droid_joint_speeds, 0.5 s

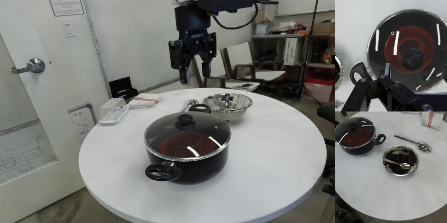R joints 9 10 8 -130 -4 139 25, 511 159 266, 0 -1 -100, 7 100 -1, 75. Camera 234 529 400, 66 -62 -42, -72 -69 -12

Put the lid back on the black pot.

[-0.02, 0.00, 0.02, 0.00, 0.00, 0.00, 0.00, 0.15]
